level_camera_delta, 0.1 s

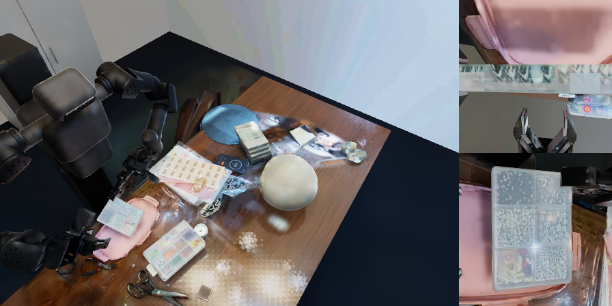R -481 1048 460, 20 80 57, 90 7 -42, 66. L -483 1068 643, -45 26 -86, -5 -96 -27, 23. Camera 1148, 1 77 64, 100 -1 0

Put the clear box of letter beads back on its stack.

R500500500500500500501 L527486496498488499477
